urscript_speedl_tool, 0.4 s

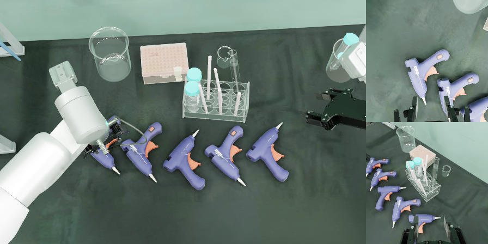R 251 828 441, -58 63 52, 66 -1 75, 44. L -166 975 426, 1 97 23, 84 -13 53, 47. Camera 1071, 0 90 44, 100 0 0

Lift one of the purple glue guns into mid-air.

speedl(in_tool([0.008, -0.004, -0.007, 0.03, -0.04, 0.00]), a=5) # right
rq_move(98) # right
speedl(in_tool([-0.004, -0.002, -0.002, 0.09, -0.03, -0.07]), a=5) # left
rq_move(89) # left
